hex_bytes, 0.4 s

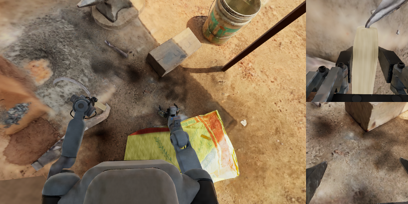R 208 1076 268, -12 58 80, 99 0 14, 101. L -288 1144 286, -3 95 32, 50 -27 82, 33. Camera 1320, 10 96 25, 99 -10 0

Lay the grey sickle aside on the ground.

80080080080080080000094E9B58B87C08287B2FFF
